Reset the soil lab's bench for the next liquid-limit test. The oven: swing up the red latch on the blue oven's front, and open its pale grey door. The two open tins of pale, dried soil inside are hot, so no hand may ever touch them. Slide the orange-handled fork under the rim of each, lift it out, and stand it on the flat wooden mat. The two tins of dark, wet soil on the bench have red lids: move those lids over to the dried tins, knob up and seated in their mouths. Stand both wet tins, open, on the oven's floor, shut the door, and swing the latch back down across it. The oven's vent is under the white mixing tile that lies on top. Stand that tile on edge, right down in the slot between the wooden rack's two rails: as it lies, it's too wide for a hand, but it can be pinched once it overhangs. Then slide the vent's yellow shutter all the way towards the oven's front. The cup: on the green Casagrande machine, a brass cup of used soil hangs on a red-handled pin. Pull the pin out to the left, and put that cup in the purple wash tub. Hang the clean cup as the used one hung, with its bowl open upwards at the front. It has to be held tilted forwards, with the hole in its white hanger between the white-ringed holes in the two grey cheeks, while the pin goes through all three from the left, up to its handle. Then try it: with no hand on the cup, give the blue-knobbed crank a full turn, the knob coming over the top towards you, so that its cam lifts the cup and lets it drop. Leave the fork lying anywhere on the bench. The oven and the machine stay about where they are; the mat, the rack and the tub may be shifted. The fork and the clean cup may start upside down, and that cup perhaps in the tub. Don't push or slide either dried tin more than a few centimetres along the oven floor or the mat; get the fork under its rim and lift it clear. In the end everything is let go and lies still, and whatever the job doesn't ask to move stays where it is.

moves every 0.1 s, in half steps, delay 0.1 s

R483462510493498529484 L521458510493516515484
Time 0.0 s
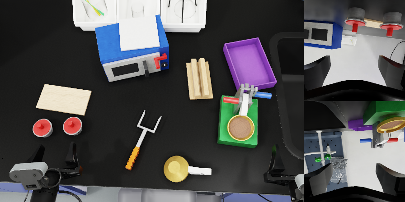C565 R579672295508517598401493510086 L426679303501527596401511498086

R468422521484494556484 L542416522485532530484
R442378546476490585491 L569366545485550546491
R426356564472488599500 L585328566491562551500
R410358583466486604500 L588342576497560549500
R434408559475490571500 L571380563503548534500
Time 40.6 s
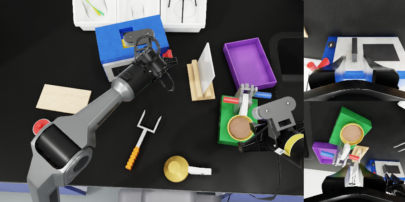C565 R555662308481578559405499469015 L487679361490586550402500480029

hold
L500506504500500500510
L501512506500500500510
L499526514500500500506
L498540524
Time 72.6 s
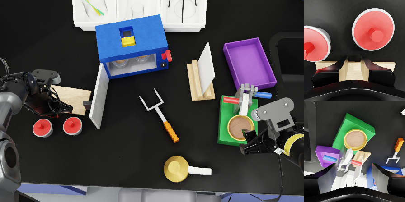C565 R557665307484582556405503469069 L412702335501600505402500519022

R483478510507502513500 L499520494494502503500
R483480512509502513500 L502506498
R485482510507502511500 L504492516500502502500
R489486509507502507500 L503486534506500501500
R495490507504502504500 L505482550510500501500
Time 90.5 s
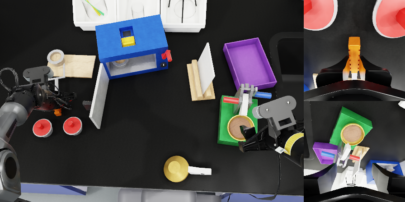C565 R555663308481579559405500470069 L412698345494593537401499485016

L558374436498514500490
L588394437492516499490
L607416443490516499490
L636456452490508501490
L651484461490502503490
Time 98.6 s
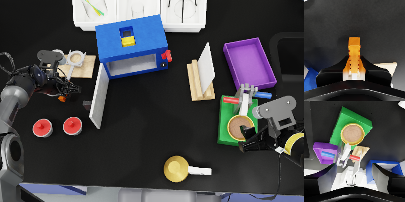C565 R555663308481579559405500470069 L418698357506593536402499520016

L499488508
L501490506
L500494502
L500494502
L500496502
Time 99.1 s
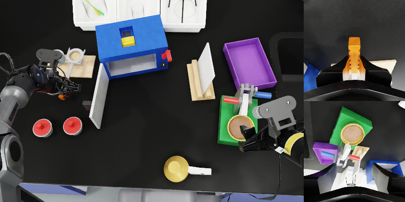C565 R555663308481579559405500470069 L418697358507592539402499519016

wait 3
L500504502498500500490
L498510502
L498524502494500501490
L498540500490500501490
L500548500488500501490
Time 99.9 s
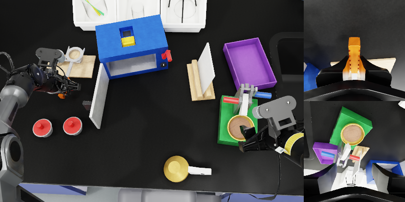C565 R555663308481579559405500470069 L418698359506592539402499519016

L500548500488502503490
L494536479490500503490
L492526457492500503490
L489524431490500501490
L485524413490502501490
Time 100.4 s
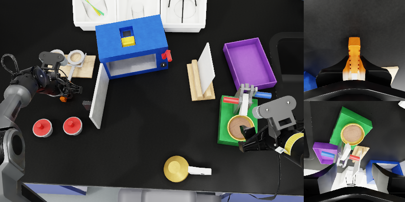C565 R555663308481579559405500470069 L417703357506593536402499519016

L485512413492502501490
L488502417496500498490
L470478443500508496490
L452460465504518496490
L404468484500538498490
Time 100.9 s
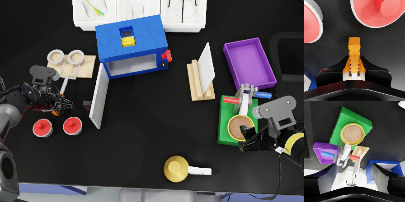C565 R555663308481579559405500470069 L412699345506592538402498521016

L369482495496556498490
L362516492492552499490
L380546482490542497490
L429570475487526493490
L468576477489514489490
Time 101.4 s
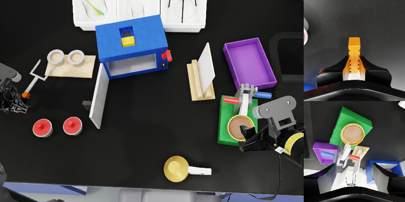C565 R555663308481579559405500470069 L383696345511592538411492546016

L500566482491508487490
L515552486493504487490
L521536488493502489490
L525528485493502487490
L526524483491500487490
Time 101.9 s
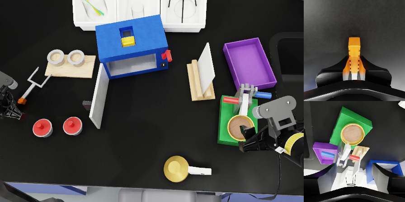C565 R555663308481579559405500470069 L378703345512592537414492550016

L528524481490500485490
L528524481490500485490
L528524481491502487490
L524520483493502487490
L519512488495500490490
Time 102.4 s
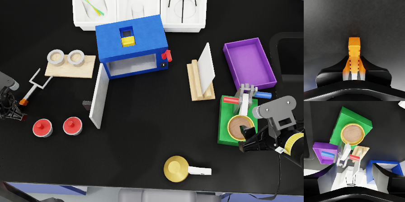C565 R555663308481579559405500470069 L379705344514592535413494550016

L513506493495500494490
L509506493
L507504493
L507504493
L508504495
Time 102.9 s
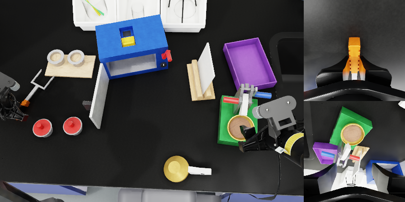C565 R555663308481579559405500470069 L380705344516592535413497550016

L504504496
L504504498
L504504498
L504504498
L502504498
L502502498
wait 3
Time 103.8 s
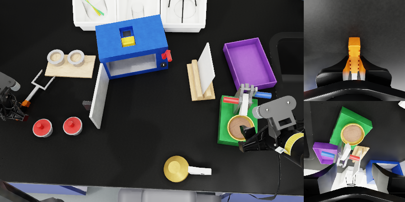C565 R555663308481579559405500470069 L381705343517593534413497549016

L502502498500502498531
L502502500500502498531
L500484498500502500523
L492460503504500504505
L494434482504496504500
